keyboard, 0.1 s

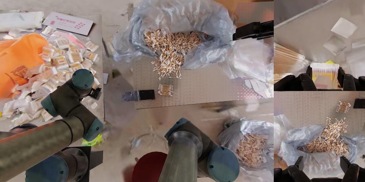R 342 344 310, -4 88 48, -100 0 -8, 76. L -293 754 255, -35 93 11, -31 -1 -95, 51. Camera 762, 2 94 35, 100 -2 0

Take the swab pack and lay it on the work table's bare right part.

R> a13 f12 w4 q5 L> d16 r12 s5 x40
